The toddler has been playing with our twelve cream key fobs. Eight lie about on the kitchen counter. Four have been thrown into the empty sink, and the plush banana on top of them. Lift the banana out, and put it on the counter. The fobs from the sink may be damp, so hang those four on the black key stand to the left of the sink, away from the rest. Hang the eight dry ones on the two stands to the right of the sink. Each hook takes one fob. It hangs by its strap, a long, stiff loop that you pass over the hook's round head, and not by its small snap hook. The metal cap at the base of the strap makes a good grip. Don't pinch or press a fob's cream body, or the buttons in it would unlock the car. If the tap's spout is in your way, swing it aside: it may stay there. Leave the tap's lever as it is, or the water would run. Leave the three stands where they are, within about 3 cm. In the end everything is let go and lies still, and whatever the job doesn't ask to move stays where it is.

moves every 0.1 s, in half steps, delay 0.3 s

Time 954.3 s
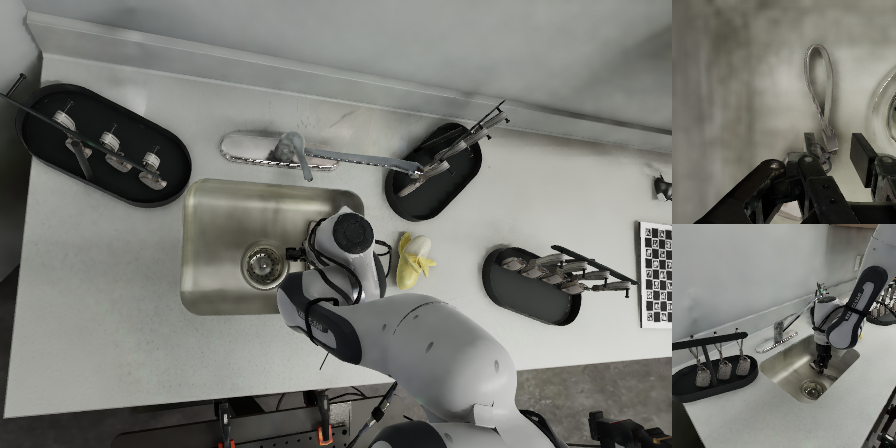C567 R574744272510599498401510495031e567587206

R500494494
R500494494
R500494494
R500494494
R500494494
R500494494
R499494496
R499494496
R499494496
R499496496
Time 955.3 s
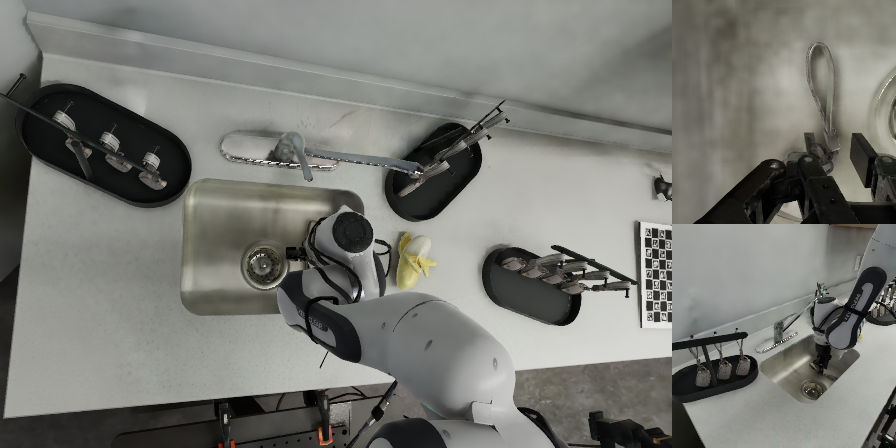C567 R575744272510599497401510495031e567587206

R497498494
R496500496
R497500497
hold
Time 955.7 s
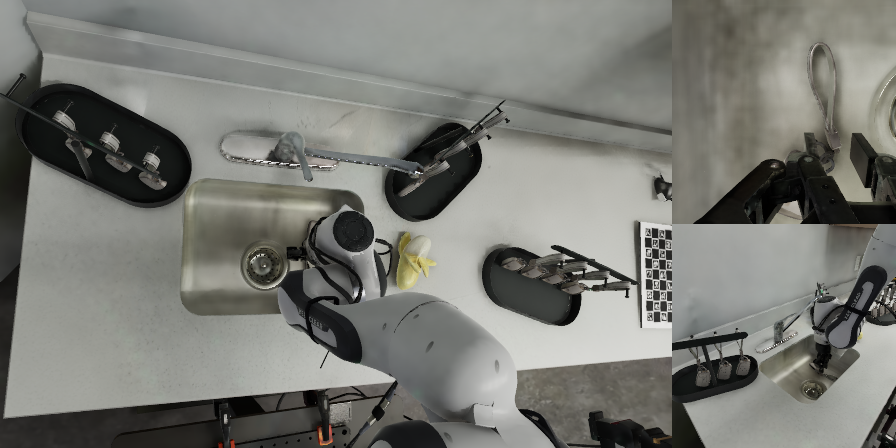C567 R575744272510599497401510495031e567587206

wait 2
R501510501
R501522501
R504536501
R506548503
R506554506
R508554511
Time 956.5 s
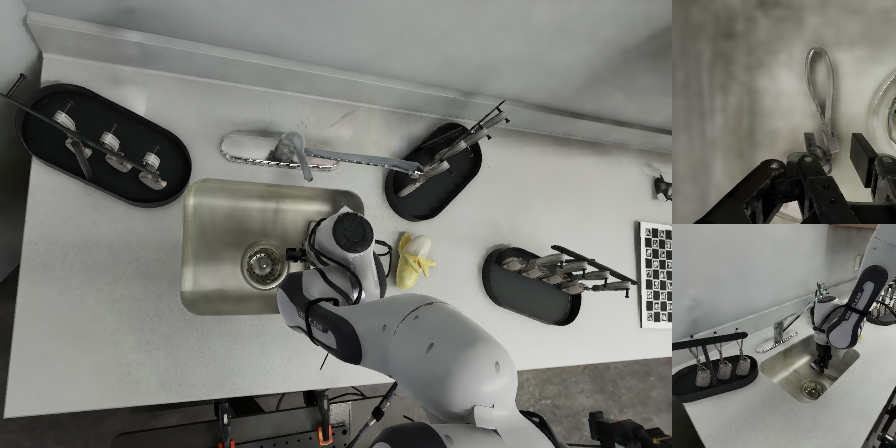C567 R574744271510599497401510495031e567587205

R508546520
R507538524506500497500
R507532527506500497500
R507526527506498497500
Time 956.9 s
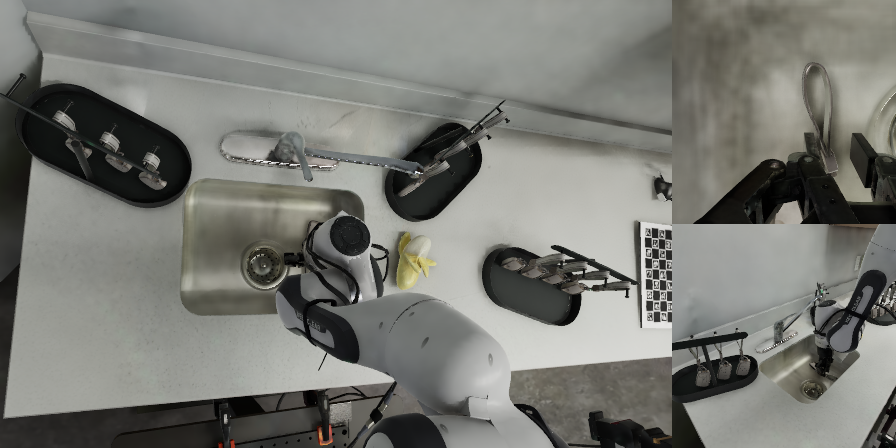C567 R574748268510599494401509495031e567588207

R505524526507498499500
R507524524507498499500
R508524523507498499500
R507522519
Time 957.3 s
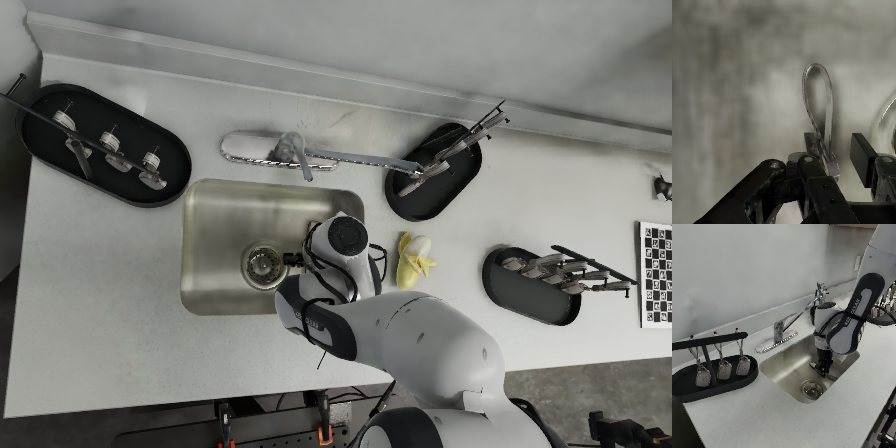C567 R574749269510599494401510495031e567590208

R503516514
R500510508
R500502506
hold
